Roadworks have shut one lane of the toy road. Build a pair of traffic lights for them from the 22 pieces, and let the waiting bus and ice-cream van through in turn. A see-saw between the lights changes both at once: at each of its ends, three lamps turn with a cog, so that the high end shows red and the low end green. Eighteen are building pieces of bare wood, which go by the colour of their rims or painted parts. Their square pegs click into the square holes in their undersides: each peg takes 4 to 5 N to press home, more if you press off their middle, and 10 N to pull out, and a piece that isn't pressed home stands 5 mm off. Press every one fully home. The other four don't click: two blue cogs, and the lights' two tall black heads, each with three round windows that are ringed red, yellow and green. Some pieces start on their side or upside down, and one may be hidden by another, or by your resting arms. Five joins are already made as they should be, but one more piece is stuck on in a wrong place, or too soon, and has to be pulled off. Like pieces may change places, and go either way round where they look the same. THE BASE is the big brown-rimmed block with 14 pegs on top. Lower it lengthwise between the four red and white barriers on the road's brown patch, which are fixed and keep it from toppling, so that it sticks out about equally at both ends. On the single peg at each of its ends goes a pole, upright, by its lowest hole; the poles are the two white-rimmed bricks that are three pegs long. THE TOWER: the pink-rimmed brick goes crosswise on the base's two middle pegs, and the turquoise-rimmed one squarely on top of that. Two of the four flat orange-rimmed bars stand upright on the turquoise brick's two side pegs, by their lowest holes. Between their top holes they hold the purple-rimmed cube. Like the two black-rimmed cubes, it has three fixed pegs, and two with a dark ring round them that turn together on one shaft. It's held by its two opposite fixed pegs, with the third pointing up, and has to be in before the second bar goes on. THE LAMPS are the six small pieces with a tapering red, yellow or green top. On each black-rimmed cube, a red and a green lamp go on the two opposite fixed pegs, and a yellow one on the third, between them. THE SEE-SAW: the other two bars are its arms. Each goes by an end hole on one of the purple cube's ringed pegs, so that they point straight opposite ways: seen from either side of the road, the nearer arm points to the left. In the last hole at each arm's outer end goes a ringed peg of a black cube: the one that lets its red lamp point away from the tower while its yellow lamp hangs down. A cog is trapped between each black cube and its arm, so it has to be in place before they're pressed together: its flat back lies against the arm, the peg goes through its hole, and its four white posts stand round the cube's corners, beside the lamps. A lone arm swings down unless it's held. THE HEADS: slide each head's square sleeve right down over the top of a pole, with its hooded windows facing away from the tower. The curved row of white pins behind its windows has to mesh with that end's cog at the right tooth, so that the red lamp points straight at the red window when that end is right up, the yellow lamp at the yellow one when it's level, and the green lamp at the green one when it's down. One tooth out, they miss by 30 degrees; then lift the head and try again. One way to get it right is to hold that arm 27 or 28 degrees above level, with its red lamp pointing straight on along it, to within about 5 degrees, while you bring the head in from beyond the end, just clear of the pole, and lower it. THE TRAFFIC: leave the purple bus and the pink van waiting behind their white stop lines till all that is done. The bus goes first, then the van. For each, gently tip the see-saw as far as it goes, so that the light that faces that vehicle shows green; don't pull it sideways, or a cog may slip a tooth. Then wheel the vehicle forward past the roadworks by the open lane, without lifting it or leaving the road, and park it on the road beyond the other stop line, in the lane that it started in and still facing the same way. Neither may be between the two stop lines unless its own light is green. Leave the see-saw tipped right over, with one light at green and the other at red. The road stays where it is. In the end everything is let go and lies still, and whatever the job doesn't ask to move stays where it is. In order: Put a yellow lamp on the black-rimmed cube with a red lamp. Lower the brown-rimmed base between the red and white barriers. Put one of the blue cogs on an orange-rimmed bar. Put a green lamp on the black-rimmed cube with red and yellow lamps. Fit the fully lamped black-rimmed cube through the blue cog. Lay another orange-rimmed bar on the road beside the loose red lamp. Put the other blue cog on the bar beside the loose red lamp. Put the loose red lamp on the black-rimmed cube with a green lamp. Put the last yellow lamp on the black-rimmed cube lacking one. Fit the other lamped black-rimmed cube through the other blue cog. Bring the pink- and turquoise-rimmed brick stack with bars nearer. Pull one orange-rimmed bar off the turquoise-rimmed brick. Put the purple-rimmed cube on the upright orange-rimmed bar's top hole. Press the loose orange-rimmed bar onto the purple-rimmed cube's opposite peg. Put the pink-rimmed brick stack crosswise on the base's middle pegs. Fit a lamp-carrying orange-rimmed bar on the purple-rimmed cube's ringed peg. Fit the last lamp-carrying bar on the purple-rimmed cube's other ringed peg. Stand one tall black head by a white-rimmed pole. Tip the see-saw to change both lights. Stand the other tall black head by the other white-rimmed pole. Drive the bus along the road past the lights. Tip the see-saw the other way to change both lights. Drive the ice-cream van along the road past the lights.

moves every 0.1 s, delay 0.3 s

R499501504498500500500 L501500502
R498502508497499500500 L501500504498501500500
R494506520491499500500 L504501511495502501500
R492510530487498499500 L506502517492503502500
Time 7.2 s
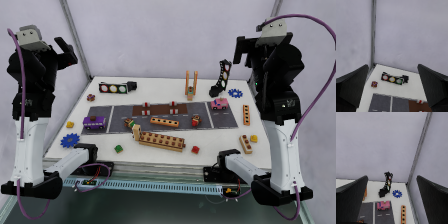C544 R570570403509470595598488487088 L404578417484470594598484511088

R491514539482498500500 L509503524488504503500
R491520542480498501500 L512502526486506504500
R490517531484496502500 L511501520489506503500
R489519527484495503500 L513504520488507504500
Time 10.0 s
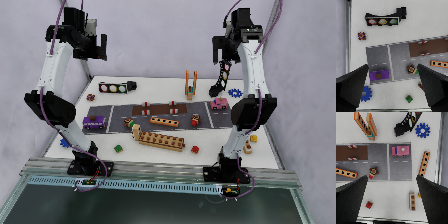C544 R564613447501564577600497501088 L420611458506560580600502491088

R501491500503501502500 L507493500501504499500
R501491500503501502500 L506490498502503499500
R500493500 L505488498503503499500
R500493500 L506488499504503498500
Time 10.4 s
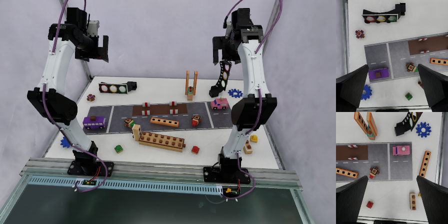C544 R564613447501565576600498501088 L421613458507564577599501490088

R500493500 L506488499504503498500
R500493500 L505488499504503498500
R500494500 L505488499504503498500
R500496500 L505488499504502499500
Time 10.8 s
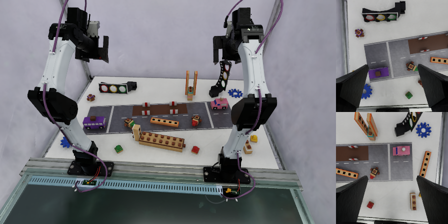C544 R565613447501565576600499500088 L421614458507565576599501489088

R500498500 L504488499504502499500
R500498500 L504488499504502499500
R500498500 L504488499504502499500
R500498500 L504488499504502499500
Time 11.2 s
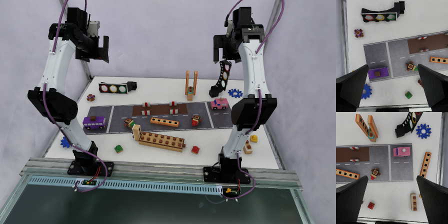C544 R564612447500564577600500500088 L422613458508564576599501489088

R500498500 L504488499504502499500
R500498500 L504489499504502499500
R500498500 L503492499503502499500
R500498500 L502495499
R500498500 L502496500
R500498500 L501496500
R500498500 L501496500
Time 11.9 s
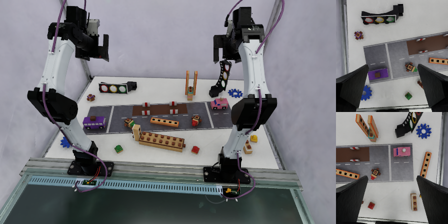C544 R564612447500564577600500500088 L422612458509563577599501488088

L501496499
L501496500
L501496500
L501496500
L501496500
L501496500
R505504501499501499500 L498501499
R510511503497502499500 L494507499501502500500
R519523504493503498500 L488517497500503500500
R525534506489504497500 L483526496499505500500
R524540507487503496500 L481526497499504500500
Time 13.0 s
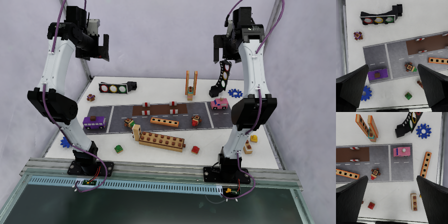C544 R565612447500564577600500500088 L423611458510563577599500487088

R524544507485502496500 L483527497501506500500
R525548506484502496500 L485528497502507500500
R528550504484502496500 L484532495502508500500
R529551501484503497466 L485532494503508500500
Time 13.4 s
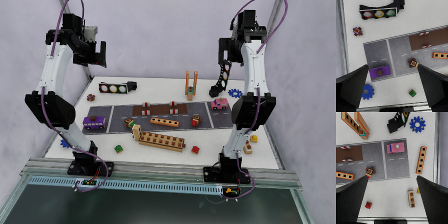C544 R572617447506568573600499493088 L418619456512565575599500484088

R529550499484502497466 L486533494504508500500
R529549498484502498476 L487534494504508500500
R529550495484502498500 L488534493505508499500
R528551492483502499500 L489533493505508499500
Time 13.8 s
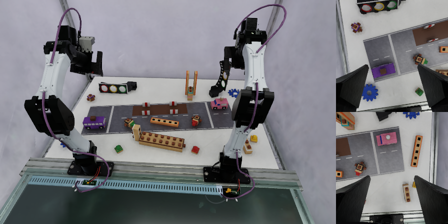C544 R579627448510576564599496488079 L413628454516566573598500479088

R526551489483501499500 L490534492505508499500
R526549486483501500500 L494527494505507499500
R526550484483501501500 L496521496505506499500
R525549482483501501500 L498516497504505499500
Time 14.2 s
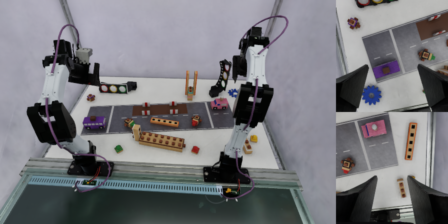C544 R589640446514584552598494483054 L408641450520566573596500474088

R523550479483501502500 L498511499503503499500
R521550476482501503500 L499509499502502499500
R520549474482501503500 L500507499
R518549471482501504500 L500507498
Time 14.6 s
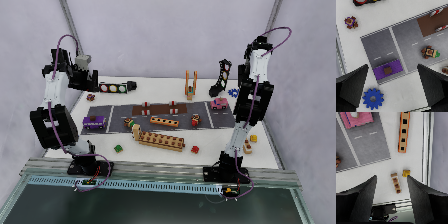C544 R598651441515590540597493479054 L407646448524563574595501469088

R516549468482500505500 L499507498
R515548467482500506500 L499508498
R513546464483500506500 L499508497
R511546462483500507500 L499508497
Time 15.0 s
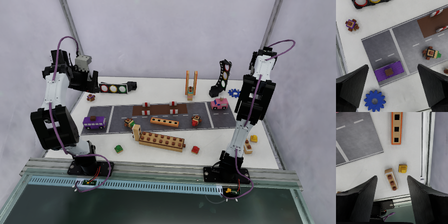C544 R604662435514595528597493475054 L407646448524562575595502468088

R508545460483500508500 L499508497
R506542462483500508500 L499508497
R503539465485499508500 L499508497
R499535469486499507500 L499507498
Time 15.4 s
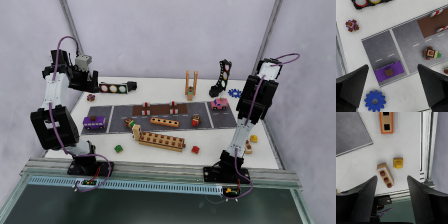C544 R609673426510598516596495472054 L407646448525562575595502467088

R497530472488498507500 L500504499
R496527476489498506500
R495525479490498505500
R494524481491498505500
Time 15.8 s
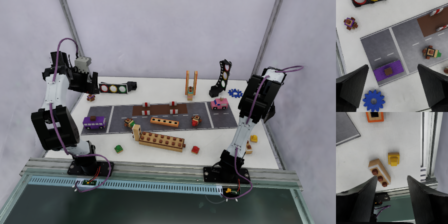C544 R612681419505600508595497469054 L407648448525562574595500468088

R493522482491497505500
R493521482492498505500
R493518483492498505500
R492518484492498505500
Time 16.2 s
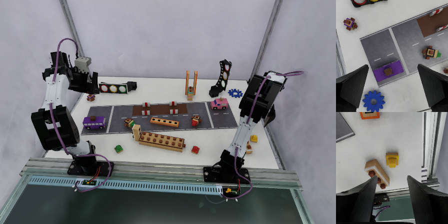C544 R613686417504600505595498469054 L407648448525562574595500468088

R492519485492497504500
R491518485492497504500
R490517484492497505500
R491514485492497505500
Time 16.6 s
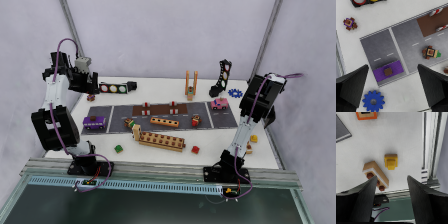C544 R614688417504600505595498468054 L407648448525562574595500468088

R491513485492497505500
R490512484492497505500
R490512484492497504500
R490511484492498504500
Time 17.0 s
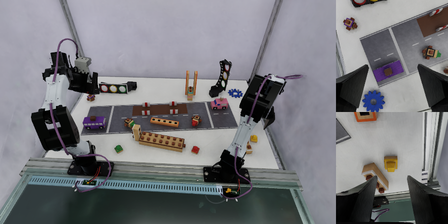C544 R614689417504600505595498469054 L407648448525562574595500468088

R490511484492498504500
R490511484492498505500
R490511484492498505500
R490511484492498505500
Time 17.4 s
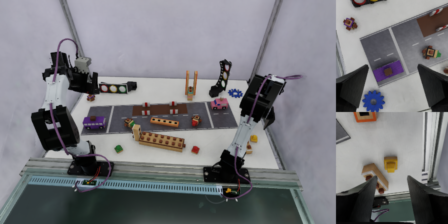C544 R614689417503600505595498469054 L407648448525562574595500468088

R490511484492498505500
R490511484492498505500
R490510485493498504500
R493506488494498503500
R496501492496498502500
R498499494
R498499495
R498499496
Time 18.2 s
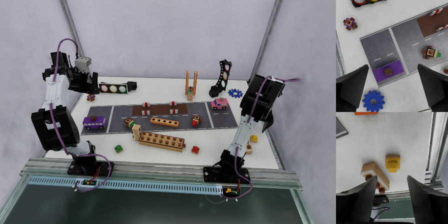C544 R612692414500600501595500470054 L407648448525562574595500468088

R498499496
R498499496
R498499496
R498499496
R499499496
R499499497
hold
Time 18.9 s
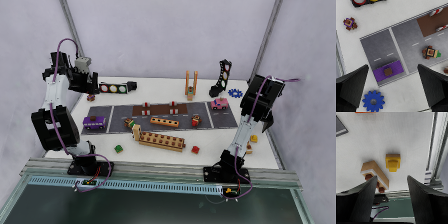C544 R612692414500600500596500471054 L407648448525562574595500468088

hold
hold
hold
R501502499
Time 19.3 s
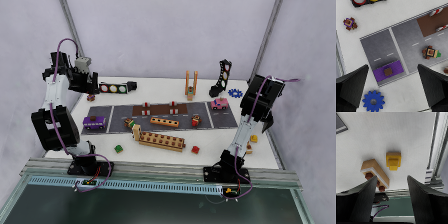C544 R611692413499600499596501471054 L407648448525562574595500468088

R501505499
R500512498
R500519497500501499500
R501524498
R504523501
R506517504502501498500
R507515505502501498500
R507513505502501498500
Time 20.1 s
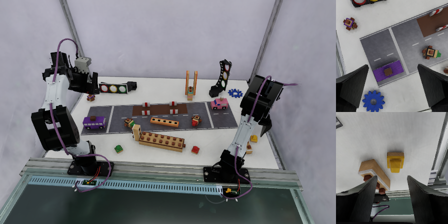C544 R609697410497600496596501471054 L407648448525562574595500468088

R505512504502501498500
R504512503502501498500
R504511503502501498500
R504512503502501498500
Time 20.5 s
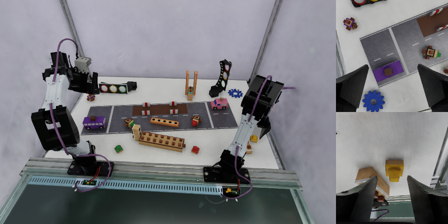C544 R610701411498600496596501471054 L407648448525562574595500468088

R504511503
R504510503
R504507503
R504505503
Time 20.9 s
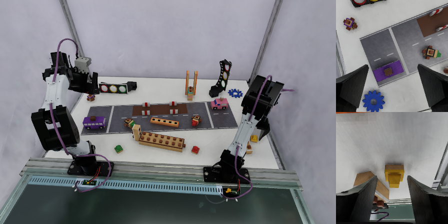C544 R610704411498600496596501471054 L407648448525562574595500468088

R503503503
R503503503
R503503502
R503503502
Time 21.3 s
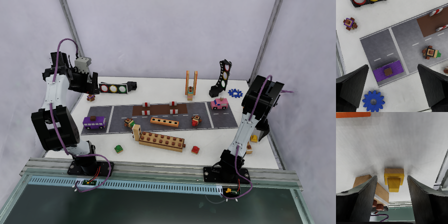C544 R610705411498600496596500471054 L407648448525562574595500468088

R503502502
R503502502
R503502502
R503502502
R503502502
R502502502
R502502501
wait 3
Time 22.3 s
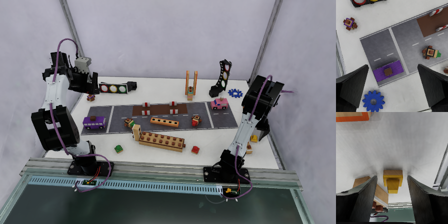C544 R611706412499600497596500471054 L407648448525562574595500468088

hold
R499501499500501500460
R499500500500501500460
R500500500500500500460
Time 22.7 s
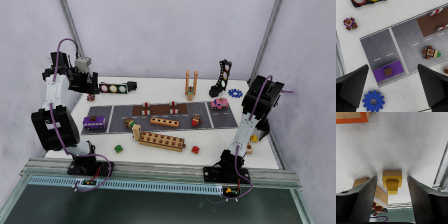C544 R611706412499600497596500471054 L407648448525562574595500468088

R500499500500500500471
R500499501500500500471
R500499501500500500471
hold
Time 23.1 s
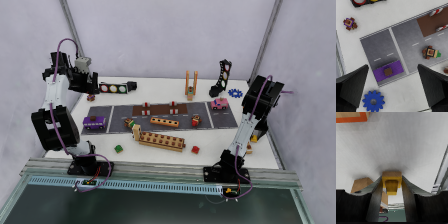C544 R611706411499600497596500471031 L407648448525562574595500468088

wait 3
R500495501 L504501502500503501500
R500490501 L509501504500505503500
R501479502502500499490 L520503508500511507500
R501467503503500498490 L530504513500516510500
R501455509507498495490 L537506516500520513500
R502445516512496491490 L537505518501520516500
R496443523514491489490 L537501518504520517500
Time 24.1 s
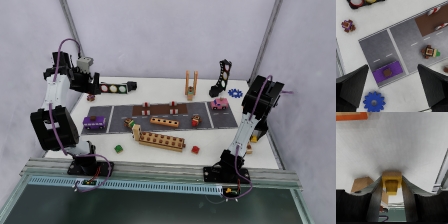C544 R611706411499600496596500471031 L408648448527562574594501465088

R491445528515488489490 L537495518507519517500
R489459525511488491490 L525491517508513513500
R486463525510486492490 L524490516508513512500
R483464526510484493490 L527490515508513512500
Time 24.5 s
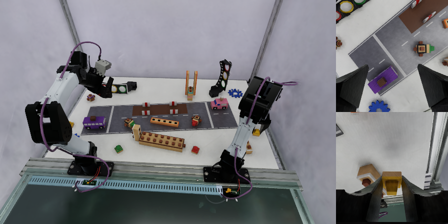C544 R611693414506600505596496473031 L424653450538568563580510441088

R484465525509485493490 L526490514508512511500
R480462529510482493490 L533491511508514511500
R477462529510481493490 L533491510509514512500
R479466525508483494490 L530490510508513511500
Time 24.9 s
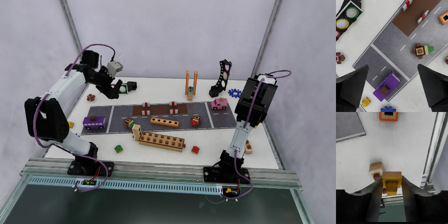C544 R607687419510599512598492483031 L432654451540570559570519431088

R474466526508481494490 L534491509509514511500
R472466526508481495490 L535491508510514511500
R474469523508482495490 L532491507509513509500
R470469523507481496490 L537490504510514509500
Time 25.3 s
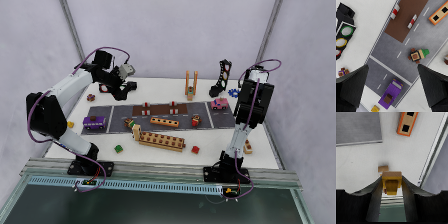C544 R600679428512597520599488501031 L445655451544572554552528420088

R468470521507480496490 L538489503511514509500
R471472519506482497490 L534489504511513508500
R467474519506481497490 L538489500511514508500
R465476518504481498490 L538489499511514509500
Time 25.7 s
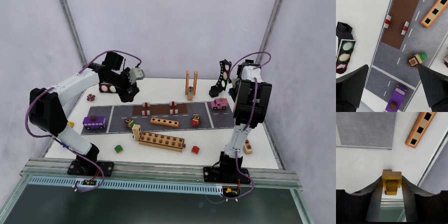C544 R592674434510596525597485517031 L455656449546573550536536414088

R467478517504482498490 L535489500511512508500
R464481517503481498490 L540489496511514507500
R463486515501480499490 L539490494511514507500
R465489513500481499490 L537489494511512506500
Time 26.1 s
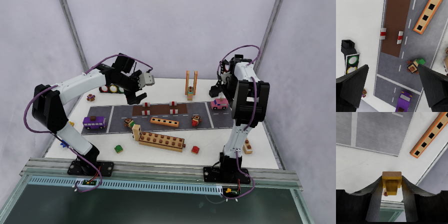C544 R582670439507595529592482534031 L466657446548574546518543412088

R462490513500481499490 L540489490512514506500
R461491511499481499490 L539489489512514506500
R462491510499482499490 L538489489512513505500
R461494509498481499490 L539488487512513505500
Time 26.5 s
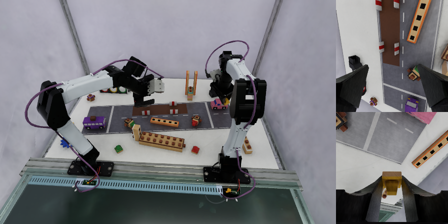C544 R573668442504596529586482548031 L476658441550575543502548413088

R461497507497481499490 L539489484513513505500
R462498506497482499490 L538488484512513505500
R462502505496482499490 L538489481513513504500
R462505504494483499490 L537488480513513504500
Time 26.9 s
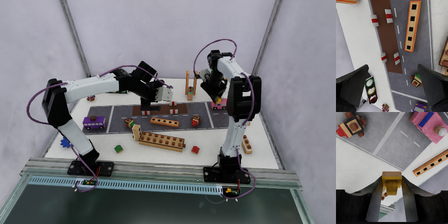C544 R561668445500597526575483564031 L487658434552575540483555418088

R464506503494484499490 L536489478513513503500
R467511501492485499490 L537489475513513503500
R470516499491486499490 L536489474513513502500
R473517498490487499490 L535488473513513502500
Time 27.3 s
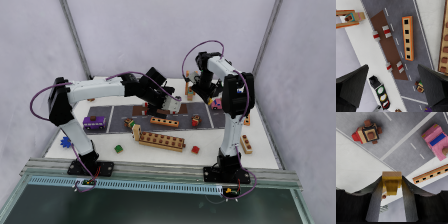C544 R552670446499598520564486575031 L496659426554575537469559426088

R477519499491490500490 L534487471513513501500
R481519498492492500490 L533487469513513501500
R484518498493494500490 L533487468513513501500
R487510499495495501490 L525487479510508500500
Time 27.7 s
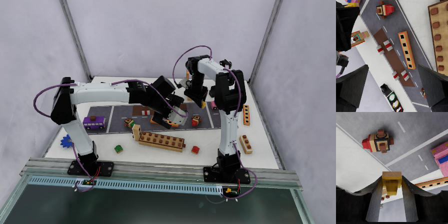C544 R543678447500600508553493584031 L506660414557575533453563439088

R488507499497495502490 L522488482510507499500
R490504500500496503490 L519488484509506499500
R490502500501497504490 L519488481509506499500
R490504500501497504490 L520489479508507499500
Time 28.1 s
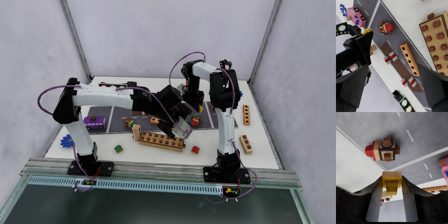C544 R541686446503600500550499586031 L513660403559574530442566451088

R491506498500497503490 L518489484508505498500
R491505498500497503490 L515488490507503498500
R491504498500497503490 L514488493506502497500
R491504498500497503490 L513488493506501497500
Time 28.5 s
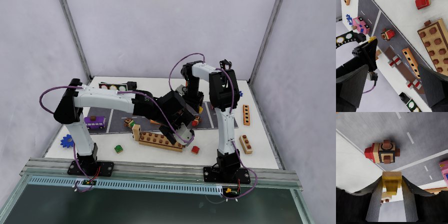C544 R541687447503600499550499587031 L516660397561574529438567460088

R491505498499497503490 L513488492505501497500
R491505497499497503490 L513489491505502498500
R491505497499497503490 L513489491505502498500
R491505497499497503490 L511489493505501498500
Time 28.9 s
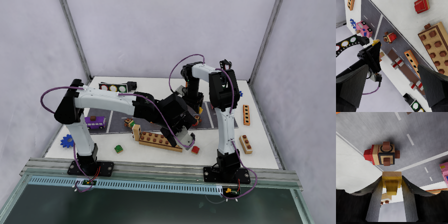C544 R541688447503600500550499587031 L518660394562573529436568464088

R491504497499497503490 L510489496505500498500
R491503497499497503490 L509489498504500497500
R491503497499497503490 L508489499504499497500
R491503497499497503490 L508489499503499497500
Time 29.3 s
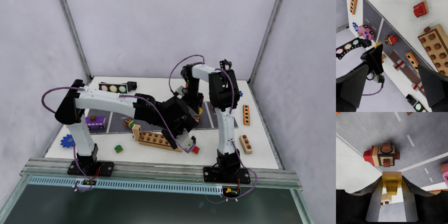C544 R541689447503600500550499587031 L519660392562573528435568467088

R492502497499497503490 L508490499503499497500
R493501497499497502490 L508490499503499497500
R493501497499498502490 L508490499503499497500
R494501497499498502490 L507490499503499497500
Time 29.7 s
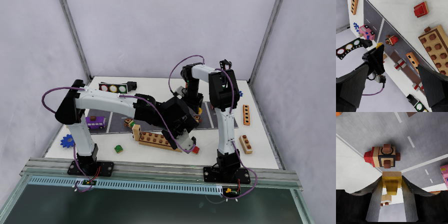C544 R541689447502600500549499587031 L519659391562573529435568468088

R494501497 L507490499503499497500
R494501497 L507491499503499498500
R494501497 L507491500502499498500
R494501497 L506492499
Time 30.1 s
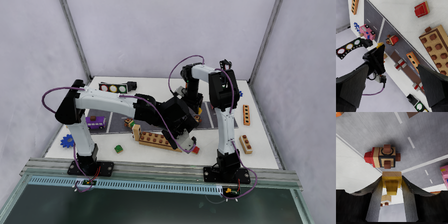C544 R540689447502600500549499587031 L519659391562573529435569468088

R494501498 L505493499
R496500499 L504494499
R498500500 L504494499
L504494499
